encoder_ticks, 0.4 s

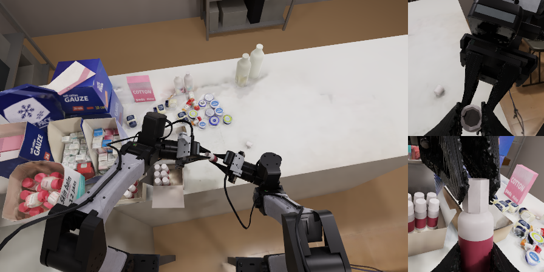R joints 7 93 27 52 -60 -27, 327 -46 152, 39 91 -13, 90 -35 26, 21. L joints -16 95 63 -17 64 55, 321 -21 200, 2 -94 -33, -99 3 -14, 17. Camera 52 -23 878, 44 1 -90, 3 -100 0
2123,3105,2359,2643,1369,1745,21,1867,3129,2770,1853,2780,2670,17

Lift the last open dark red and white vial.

2123,3105,2359,2643,1369,1745,12,1867,3129,2770,1853,2780,2670,36
